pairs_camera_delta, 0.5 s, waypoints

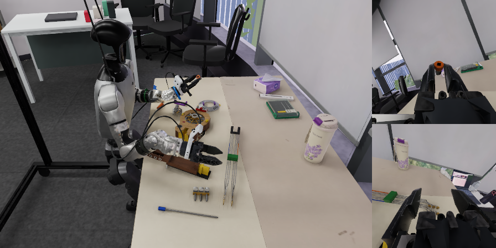R 108 107 873, 97 23 -3, -12 37 -92, 61. L 52 -221 1291, 83 -56 2, 53 76 -38, 18. Camera 768, 0 -81 -59

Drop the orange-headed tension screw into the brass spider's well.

R: rotation rx=+0.0 ry=+0.0 rz=+0.0 grip=+1 | L: position x=+2 y=+85 z=-15 rotation rx=-19.9 ry=+0.6 rz=+29.2 grip=-15
